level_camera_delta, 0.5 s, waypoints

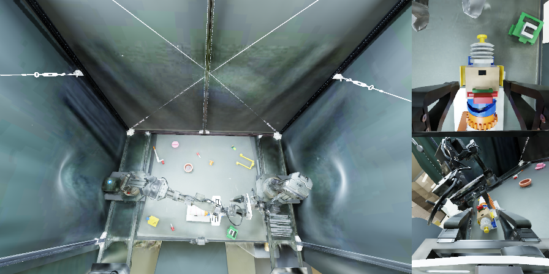R 192 1084 72, -100 -1 7, 5 55 83, 57. L 102 1127 43, 24 97 -3, -6 -2 -100, 63. Camera 1252, 3 90 43, 100 -3 0

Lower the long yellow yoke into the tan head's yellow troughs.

R478474557506508481501 L481478500496501502501
